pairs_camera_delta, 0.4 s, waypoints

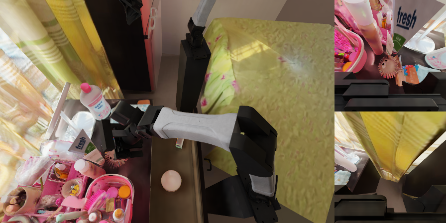R -167 -412 774, -71 47 53, -22 -86 46, 74. L -143 130 666, -59 51 63, -30 -86 41, 74. Camera 714, 0 -47 -88

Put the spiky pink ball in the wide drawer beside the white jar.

R: position x=+0 y=+0 z=+1 rotation rx=+0.0 ry=+0.1 rz=+0.0 | L: position x=-14 y=+11 z=+3 rotation rx=-1.3 ry=-1.9 rz=-0.7
